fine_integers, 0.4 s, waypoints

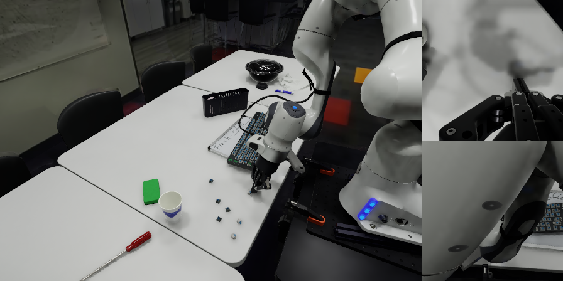R 320 -9 18, 19 16 -97, -64 77 0, 2. Camera 154 567 689, 41 -68 -60, -87 -50 -2
31950,-933,1810,-9892,27314,1253,233

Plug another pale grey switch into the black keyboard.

32014,-968,5954,-9973,27316,1199,21
